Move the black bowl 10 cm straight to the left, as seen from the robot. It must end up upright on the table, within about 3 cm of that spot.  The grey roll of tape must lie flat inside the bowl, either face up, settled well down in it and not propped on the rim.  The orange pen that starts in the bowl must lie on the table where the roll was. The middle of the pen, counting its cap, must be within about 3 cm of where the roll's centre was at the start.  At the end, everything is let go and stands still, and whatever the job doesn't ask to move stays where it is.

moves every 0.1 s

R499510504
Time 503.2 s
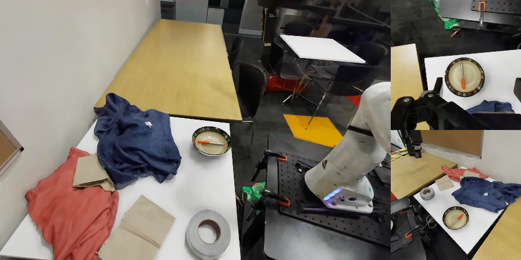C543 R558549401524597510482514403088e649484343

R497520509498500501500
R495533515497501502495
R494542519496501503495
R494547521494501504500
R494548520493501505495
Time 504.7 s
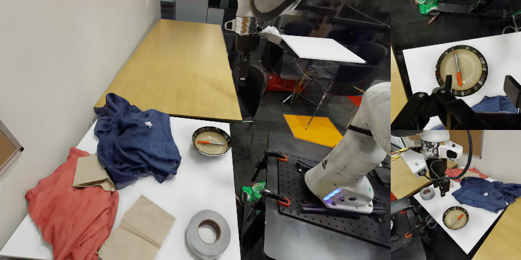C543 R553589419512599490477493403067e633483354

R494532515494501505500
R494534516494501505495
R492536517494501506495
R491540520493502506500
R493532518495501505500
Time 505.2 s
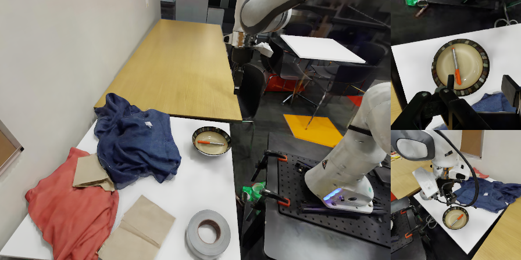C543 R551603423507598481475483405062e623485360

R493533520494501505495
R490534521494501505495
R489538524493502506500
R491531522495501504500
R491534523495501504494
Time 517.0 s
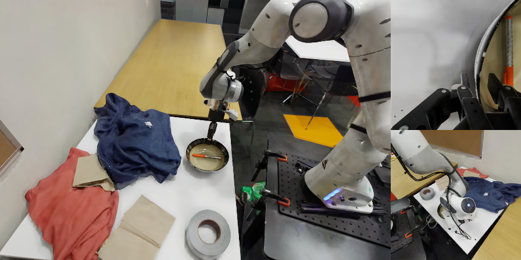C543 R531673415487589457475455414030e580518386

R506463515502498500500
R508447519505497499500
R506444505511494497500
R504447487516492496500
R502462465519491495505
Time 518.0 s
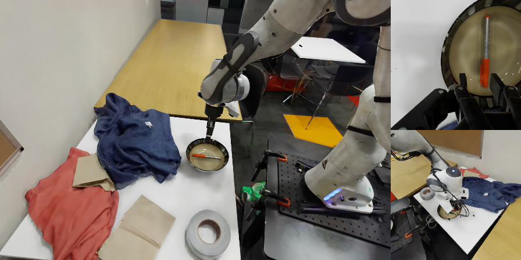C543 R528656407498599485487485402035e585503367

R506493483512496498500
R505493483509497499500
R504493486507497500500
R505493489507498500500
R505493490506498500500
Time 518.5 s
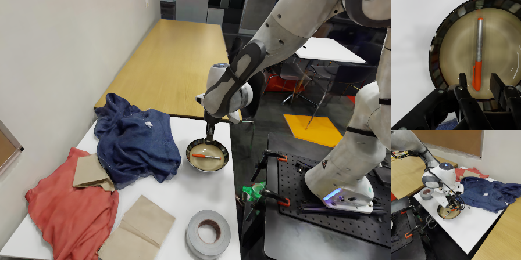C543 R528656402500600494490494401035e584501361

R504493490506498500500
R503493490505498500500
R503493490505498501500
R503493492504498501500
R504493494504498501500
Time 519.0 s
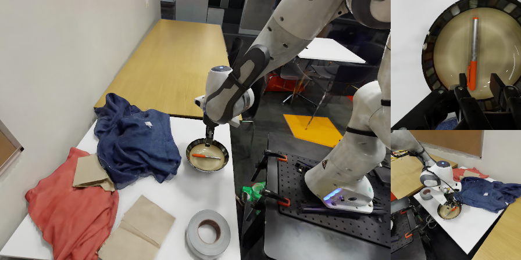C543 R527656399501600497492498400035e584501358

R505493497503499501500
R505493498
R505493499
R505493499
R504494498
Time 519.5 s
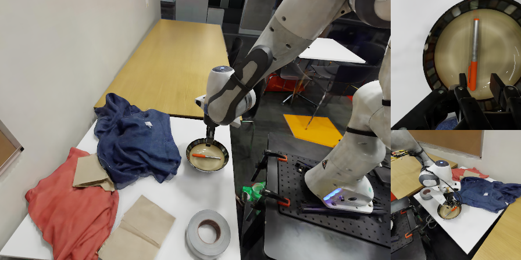C543 R528655399500600499492499400035e585500357

R503495497
R502497498
hold
hold
R499502502
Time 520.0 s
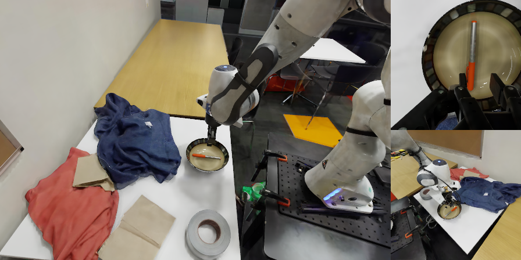C543 R529654398500600500492500400035e587499357

R499502501
R499502501
R499502501
R499502501
R499502501
R499502501
R499502501
R499502501
R499502501
R498502501
R498501501
R498501501
R498500501
R498500501
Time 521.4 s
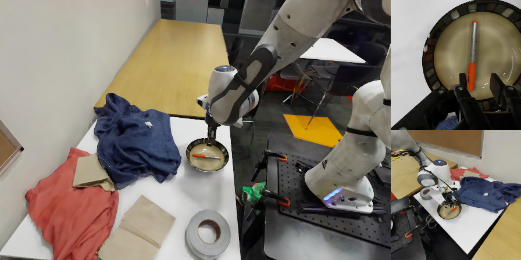C543 R528654398500600500492500400035e586499357

hold
hold
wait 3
R502509498
R504518497
R506532496
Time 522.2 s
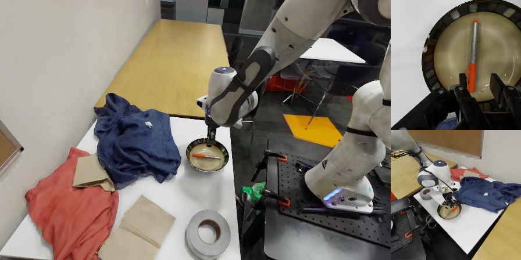C543 R529656398500600500492500400035e585501358

R508542496
R507538497
R505537499499499500494
R501535499499499501494
R498530500
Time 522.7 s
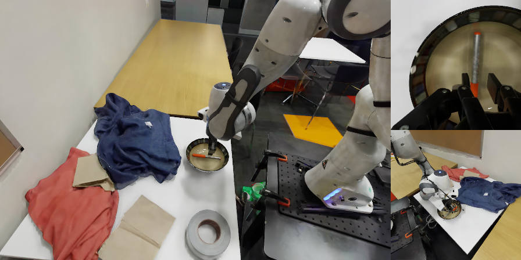C543 R532670397501600501492501400028e577508362

R498527500
R498521501
R497516501
R497511500
R497508500
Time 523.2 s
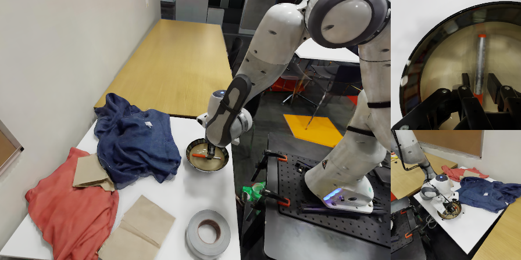C543 R532677397501600500492501400028e573514365

R498505500
R499504500
R499502500
hold
hold
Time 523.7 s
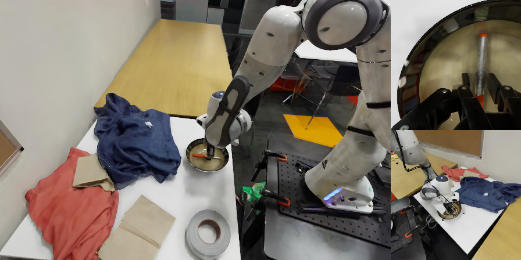C543 R531678397501600500492500400028e572515366

hold
hold
hold
R500500500500500500471
R500500499500500500471
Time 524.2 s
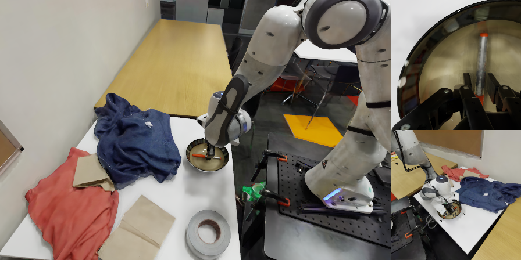C543 R531678397500600500492500400020e573515366

R500500499500500500475
R500500499500500500484
R500500500500500500488
R500500500500500500488
R500500500500500500488
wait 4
R500492500
R500484499
R499469497
R499453494
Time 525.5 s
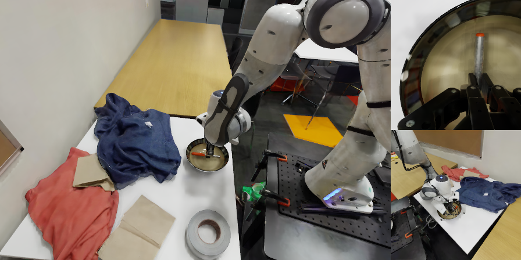C543 R529676398499600501493501400012e574513365

R501445489
R505441483
R509455483498501497490
R513470486498501497490
R515484489498501497490
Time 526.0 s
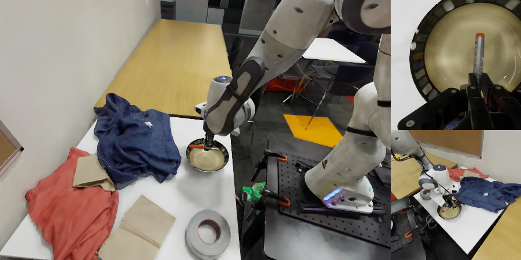C543 R526662396497600501494501400012e581504358

R515492493499502496490
R514494494499501496490
R511494494499501497490
R508493494
R505493495
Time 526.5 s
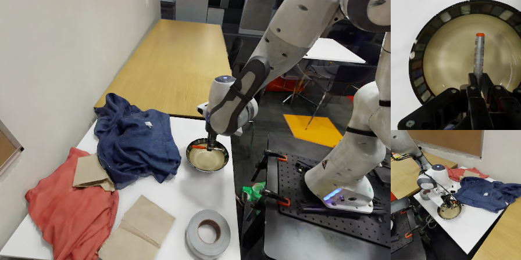C543 R530661394500600500493500400012e582503358

R503495497
R501497499
hold
hold
R499502501
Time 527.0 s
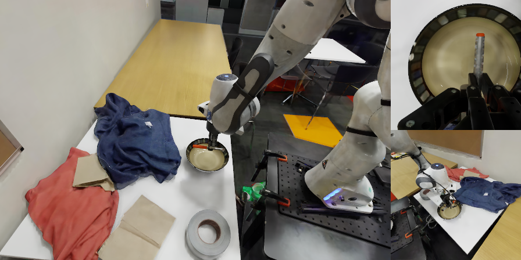C543 R530660394500600500493500400012e584501357

R499502501
R499502501
R499502501
R499502501
R499502501
R499502501
R499502501
R499502501
R499502501
R499502501
R498501501
R498501501
R498500501
R497500501
R494500492500501500490
R491500483
R486500469500503500490
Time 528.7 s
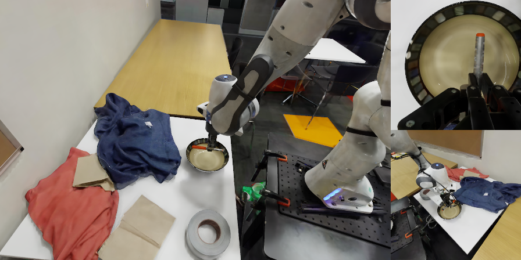C543 R529660392500600500492500400012e583501356

R483499459500505500490
R483499458500506500490
R483499457500506500490
R484499459500507499490
R484499459500507499490
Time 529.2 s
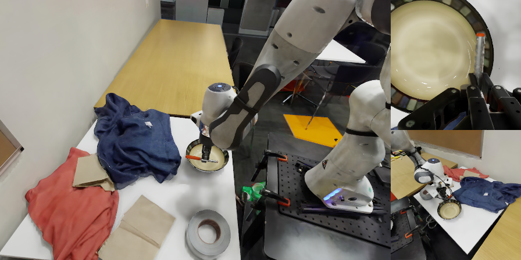C543 R522659375499600500486500401012e582502349

R489499471500506499490
R489499470500506499490
R488499469500507499490
R485499463500507499490
R489500470500505498490
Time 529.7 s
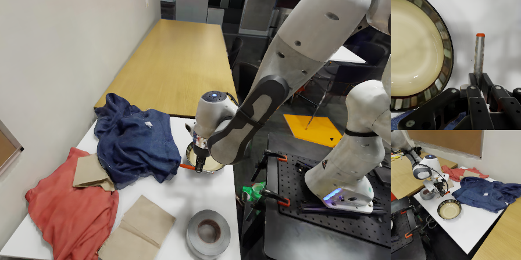C543 R516659361498600500479500402012e582502342

R489503469500505498490
R488506468500506498490
R485509464500506498490
R489508473500505498490
R493520481500503498490
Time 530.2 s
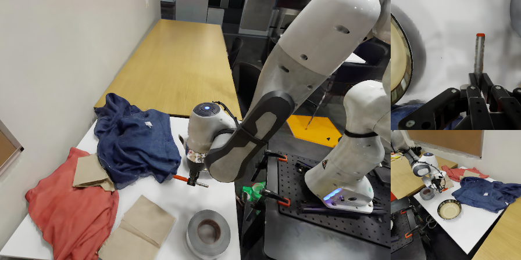C543 R511661349499600500474500403012e579505335

R496532489
R497539492
R496532495
R495530497500503501490
R494526499499503502490
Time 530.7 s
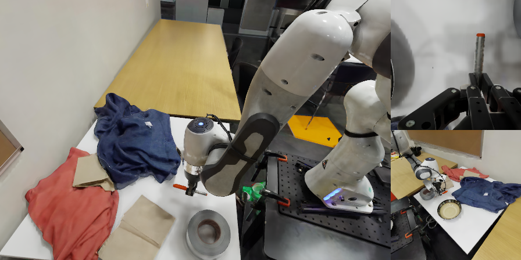C543 R512672346502600501474502403012e573512333

R495523499499503502490
R496519499499503502490
R496516499499502502490
R496514499499502502490
R496512499499502502490
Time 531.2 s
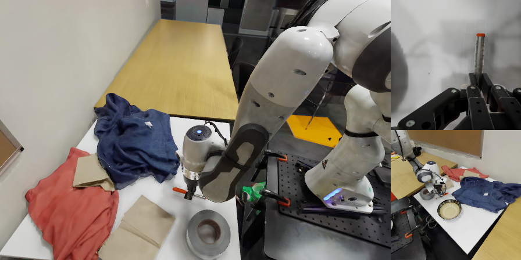C543 R511678346502600501473502404012e569517334

R497510499499502502490
R497509499499502502490
R498509499499502502490
R498508499499502502490
R498507499499501502490
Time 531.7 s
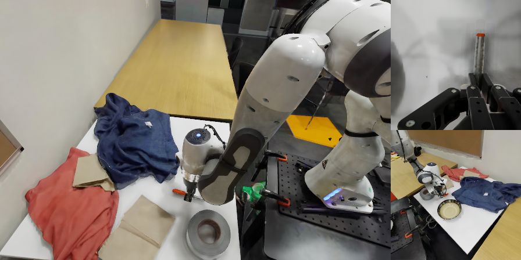C543 R511681346502600501473502404012e567520334

R498505499498501502490
R498503499498501502490
R498502500499501502516
R498501500499501502516
R498501500499501502516
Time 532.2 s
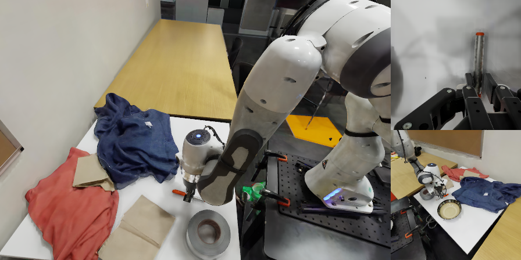C543 R511682346501600501472501404024e567520334

R499501500499500502508
hold
hold
hold
hold
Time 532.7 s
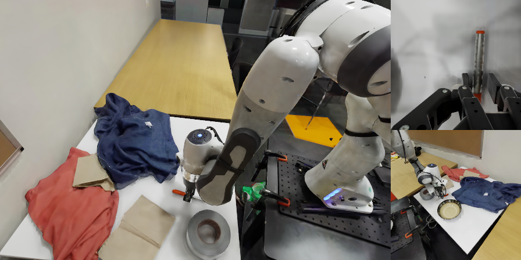C543 R510682346500600500472500404028e567520335

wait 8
R501487500
R501475500
R501452500
R503432499
R510424483500500498505
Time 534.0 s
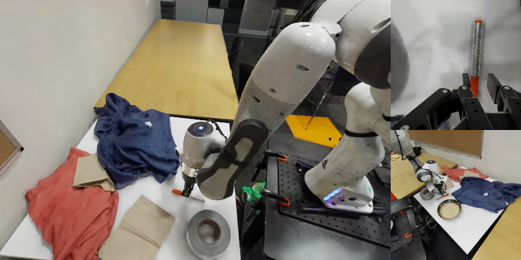C543 R508672347497600501473500404029e571515334

R516424467499501497505
R523444454499501496513
R526464450499501496509
R526481452500501496506
R521491468501502496500
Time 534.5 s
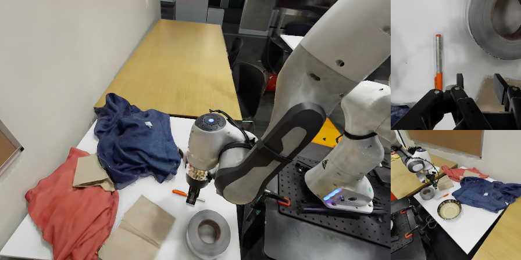C543 R512656330497600498474498404042e585502328

R518493470502502496509
R515493468502502497509
R515491462502502497507
R513491469501502498500
R514490467501501498508
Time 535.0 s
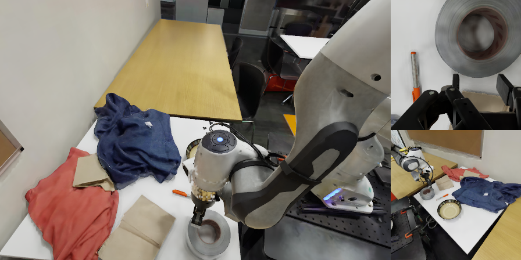C543 R516656316498600499473498404052e588502323

R513490469501501498508
R513490469502502498506
R512490472502502498500
R510491480502502497500
R509492485501502497500
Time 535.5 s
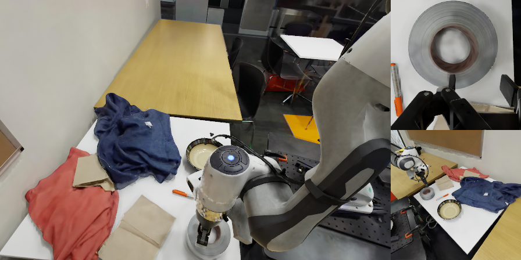C543 R519655304498600499473498404059e591501319

R507492489501502497500
R507492490502501497500
R507492490502501497500
R506492490502501497500
R505492491501502497500
